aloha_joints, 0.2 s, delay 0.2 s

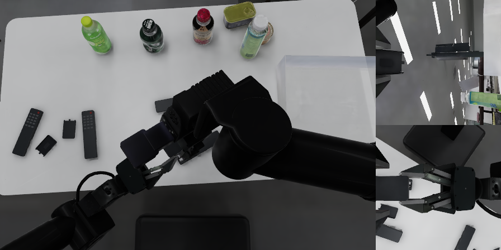R joints -70 -25 81 -106 5 44 82, 391 33 251, -14 21 -97, 82 58 1, 56. L joints -22 42 -79 -77 -140 62 5, 371 60 214, 54 -79 29, 82 57 0, 37. Camera 304 1 853, 20 2 -98, 1 -100 -2
[-0.378, 0.733, -1.377, -1.339, -2.443, 1.084, 0.090, 0.34, -1.223, -0.432, 1.409, -1.846, 0.083, 0.769, 1.433, 0.52]

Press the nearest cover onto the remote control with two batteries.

[-0.378, 0.733, -1.377, -1.339, -2.443, 1.084, 0.090, 0.20, -1.193, -0.420, 1.428, -1.815, 0.091, 0.753, 1.403, 0.19]
